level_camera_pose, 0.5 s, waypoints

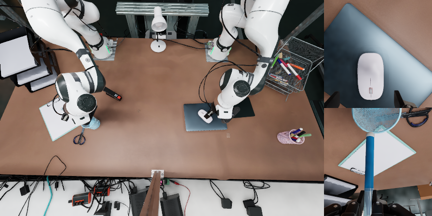R -544 683 218, -73 68 12, -22 -7 -97, 15. L 323 804 241, 0 100 0, -74 0 -67, 81. Camera 931, 0 95 32, 100 0 0
R364671304427568512478493403015 L581701310500600500426500433081

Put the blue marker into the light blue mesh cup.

R369674297416553511487500401000 L581701310500600500426500433082
